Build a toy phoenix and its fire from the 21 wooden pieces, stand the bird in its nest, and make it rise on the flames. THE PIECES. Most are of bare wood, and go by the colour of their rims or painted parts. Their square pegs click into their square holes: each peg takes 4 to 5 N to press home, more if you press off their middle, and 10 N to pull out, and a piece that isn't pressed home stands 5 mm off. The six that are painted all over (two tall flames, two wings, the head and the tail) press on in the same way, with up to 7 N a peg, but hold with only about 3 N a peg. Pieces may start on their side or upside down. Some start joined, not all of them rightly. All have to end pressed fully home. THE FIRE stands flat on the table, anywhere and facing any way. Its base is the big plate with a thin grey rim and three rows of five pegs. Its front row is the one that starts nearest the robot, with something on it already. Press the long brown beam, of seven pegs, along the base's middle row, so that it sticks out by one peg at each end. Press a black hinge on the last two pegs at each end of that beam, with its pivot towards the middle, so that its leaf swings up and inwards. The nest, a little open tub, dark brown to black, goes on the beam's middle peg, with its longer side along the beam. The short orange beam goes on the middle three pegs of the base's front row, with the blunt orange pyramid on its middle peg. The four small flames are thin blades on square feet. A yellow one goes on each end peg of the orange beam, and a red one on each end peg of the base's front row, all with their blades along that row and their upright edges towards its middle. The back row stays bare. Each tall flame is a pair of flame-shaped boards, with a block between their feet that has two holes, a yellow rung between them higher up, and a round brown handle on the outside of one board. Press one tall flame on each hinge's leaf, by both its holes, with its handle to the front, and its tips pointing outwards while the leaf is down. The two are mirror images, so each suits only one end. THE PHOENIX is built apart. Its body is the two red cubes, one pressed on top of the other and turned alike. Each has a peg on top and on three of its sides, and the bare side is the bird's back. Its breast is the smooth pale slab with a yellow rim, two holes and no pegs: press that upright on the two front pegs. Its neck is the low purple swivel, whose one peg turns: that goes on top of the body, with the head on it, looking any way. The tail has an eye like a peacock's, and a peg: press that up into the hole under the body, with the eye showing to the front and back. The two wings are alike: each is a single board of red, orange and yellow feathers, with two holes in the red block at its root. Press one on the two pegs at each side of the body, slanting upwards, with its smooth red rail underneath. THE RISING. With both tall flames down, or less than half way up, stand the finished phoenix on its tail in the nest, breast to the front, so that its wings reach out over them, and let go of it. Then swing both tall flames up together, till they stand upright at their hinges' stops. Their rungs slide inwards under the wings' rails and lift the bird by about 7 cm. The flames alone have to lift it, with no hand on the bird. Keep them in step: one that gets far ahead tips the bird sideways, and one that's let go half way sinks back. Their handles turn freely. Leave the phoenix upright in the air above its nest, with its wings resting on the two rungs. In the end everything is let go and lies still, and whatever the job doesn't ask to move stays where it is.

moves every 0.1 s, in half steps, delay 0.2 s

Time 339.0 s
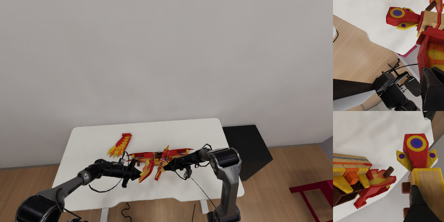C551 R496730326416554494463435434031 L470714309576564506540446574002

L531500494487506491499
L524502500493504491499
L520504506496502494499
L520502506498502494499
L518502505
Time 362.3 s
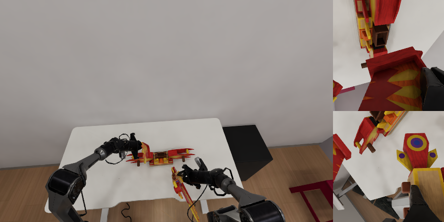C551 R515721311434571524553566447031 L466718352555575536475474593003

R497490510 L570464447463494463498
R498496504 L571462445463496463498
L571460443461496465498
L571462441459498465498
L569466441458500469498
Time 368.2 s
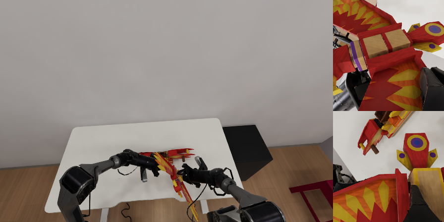C551 R515720312434570526552568448031 L499716321584554500477536590003

R461428537506508531490 L503540432491522509499
R465432535506510529490 L505538434491522509499
R469436534506508525490 L505538436491522509498
R469438534506506525490 L505536438491522509498
R469438534506506525490 L505538436491522509498
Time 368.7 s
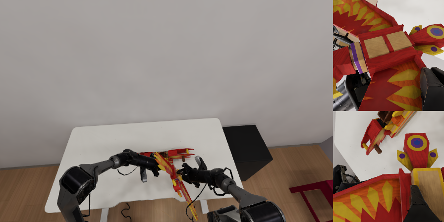C551 R514719312433569527550569447031 L499717321584555500476537590003

R476452526505504518490 L506530450493516507498
R482462521505502512490 L505524460496514506498
R485468517505502510490 L505520466496512504498
R489474515503500508490 L506516472498510504498
R491478513504500506490 L506514476498508504498
R491482511504500504490 L506512478498506502498
R493484511 L503510482498506502498
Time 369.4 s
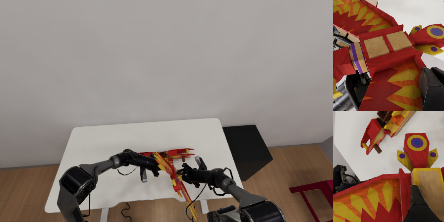C551 R514719312433569526550569448031 L499717321583555500476537590003

R495488510502500502490 L503508486
R498492506502500500490 L503506490500504502498
R500496504502500498490 L502502494500502500498
R500494506 L502502496
R499494508 L502504494
R499494508 L502504494
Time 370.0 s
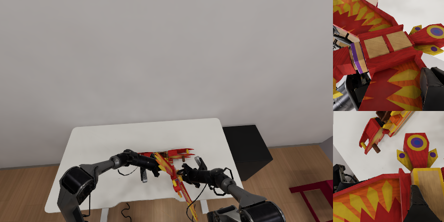C551 R515720312433570526551569448031 L499717321583555500476537590003

R499494508 L500504494
R499494508 L500504494
R499494508 L500504494
R499494508 L500502494
R500494506 L500502496
R500496506 L500502496
R500496506 L500502496
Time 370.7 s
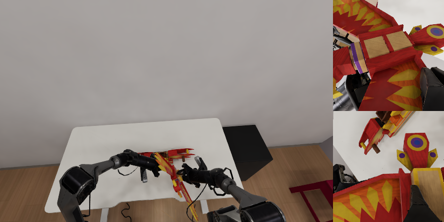C551 R515720312433570526552568448031 L499717321584555500476537590003

R500496506 L500502496
R500496506 L500502496
R500496504 L500502496
R500496504 L500502496
R500496504 L500502496
R500496504
R500498504 L500502496
R500498504
R500498504
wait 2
R496498500 L500502498500502500514
R494500498 L498502498498502502513
R496502496 L498500500498502502509
R499512484496498498490 L495492508
R502518478494496496490 L475478516
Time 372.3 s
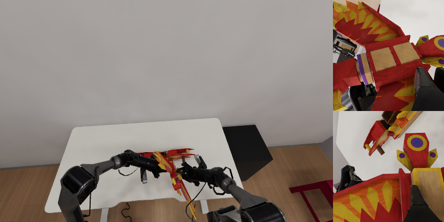C551 R514717315433568530549571449031 L500718318583556496479538590015

R502520476494494496490 L456464521502494498500
R504520476494494496490 L434452525506492498500
R504520476494494496490 L419444532510488501500
R504518478494496496490 L423450530512488501500
R504516480494496496490 L419464534519490508500
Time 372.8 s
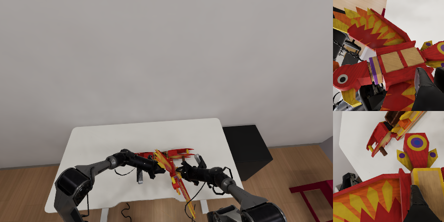C551 R513717315433568530549571449031 L492714317582556495480537591015

R503512486 L413476539527492512500
R503508492 L413482539529494514500
R495500510504490494490 L409488539533496519500
R490496523511480491490 L406492541536498523500
R489492531515478489490 L417494537532498521500
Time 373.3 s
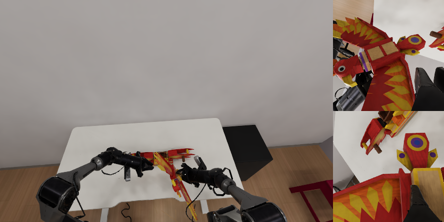C551 R514719312434570526552569449031 L476711320578563503477524594015

R485488537519474489490 L415496539532498523500
R483488537519472487490 L408496541534498525500
R485490531517474489490 L417494539532496523500
R485492531517472487490 L413494539532498525500
R485494531519470485490 L407496539534498527500
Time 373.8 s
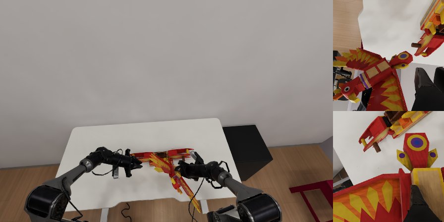C551 R512718318436573523565568465031 L461713323568573511480504598015

R486494529517472487490 L415494535530498524500
R488494529519472487490 L411494535530498526500
R487496531519470487490 L405492533532500531500
R488496527517472487490 L413490531530500528500
R488496527517472487490 L409490529530500530500
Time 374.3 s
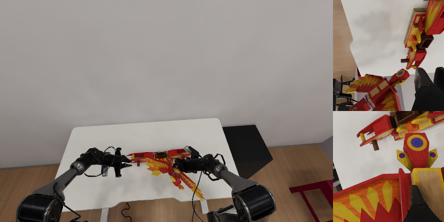C551 R510718323439577519576564485031 L446714325556581519487487598015

R490496527519470485490 L401490528530500532500
R490496525517472487490 L410488527526500528500
R490498527519472487490 L408486525526500530500
R490498527519470485490 L402484522528502532500
R490498525517474487490 L412482521526500530500
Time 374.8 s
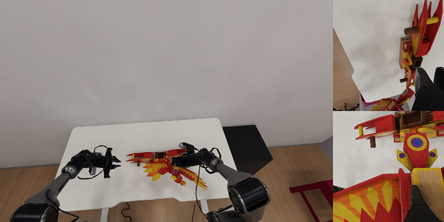C551 R508719327443581516582557506031 L431715325542587525497474597015

R492498527519470485490 L418482520522500528500
R491500531521466484490 L420480518522500528500
R491500533524462480490 L440480519519498520500
R491500535526460480490 L460482521515496513500
R491502535526460478490 L474482522513494507500
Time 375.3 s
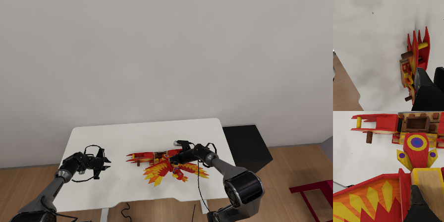C551 R507720331449585513584546530031 L418715324528591530507467594015

R491502535526460478490 L480480524514494503500
R493500534526460478490 L480480524514492503500
R493500536526460478490 L482480525514492503500
R493498536526460478490 L486482521512494501500
R493498536526460480490 L491488515508496501500
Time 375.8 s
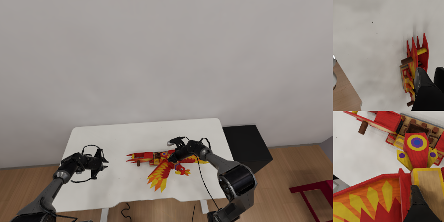C551 R505722336458590513577527558031 L416715325525591533507465593015

R496496528521472486490 L495490510
R496496526519474487490 L500494506
R494494528519474487490 L500494504
R492494529519474487490 L500498502
R494492530521472486490 L500498502
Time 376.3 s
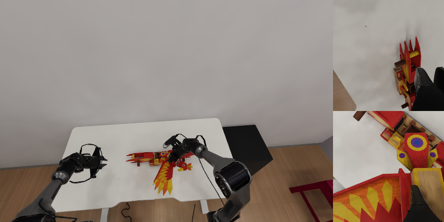C551 R505723339466593514565512575031 L415713327524590536506462592015

R494494530521470484490
R494492528519474485490
R494492524515482491490
R496490520510490497490
R495490516508496501490
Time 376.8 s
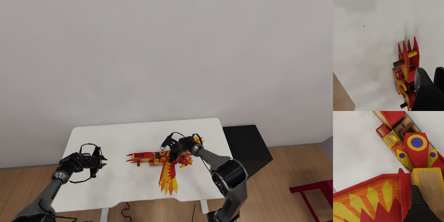C551 R505724342473595517551499586031 L414713327524590536506461592015

R495490516508498501490
R495490516508498503490
R495490516508498503490
R495490514506498502490
R495492514
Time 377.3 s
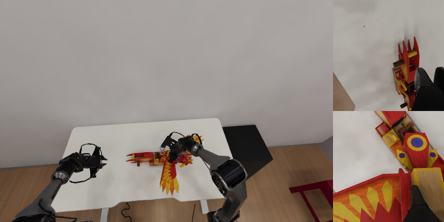C551 R505724342473595517550499587031 L414713327524590536506461592015

R497494510
R500498506
hold
hold
hold
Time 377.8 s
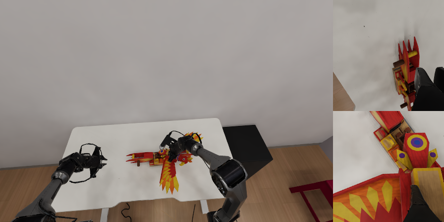C551 R504722344472594519549497587031 L414713327524590536506461592015

R500500506507488493490
R497500514513476485490
R498500520520466478490
R496500520522462476490
R495498518520460474490
R495498518520460474490
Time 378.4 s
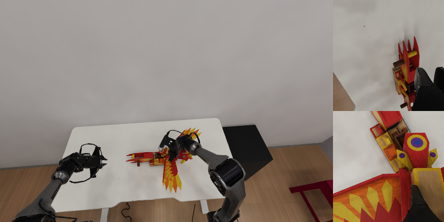C551 R504723347477595523535486593031 L414713327524590536506461592015

R493496517520460474490
R495496516520462474490
R495494514520462474490
R495494514520462474490
R495492514520460472490
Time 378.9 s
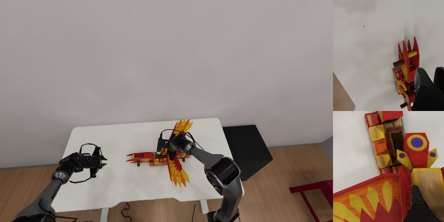C551 R502722351485594532506469595031 L414713327524590536506461592015

R493490515520460472490
R493488513520460472490
R493488511520460472490
R493488511520462470490
R491486511520462470490
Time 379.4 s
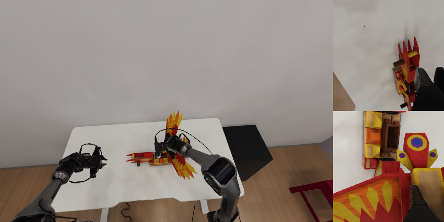C551 R500720354491591541475458587031 L414713327524590536506461592015

R489484509520462470490
R489484507520462470490
R492484505520462470490
R492484505520462470490
R490484503520462470490
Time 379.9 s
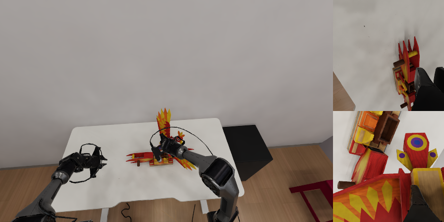C551 R497718356494586551446454571031 L414713327524590536506461592015

R490486501521462468490
R490488497519462467490
R493490493519462465490
R495492492519464465490
R495492490519464465490
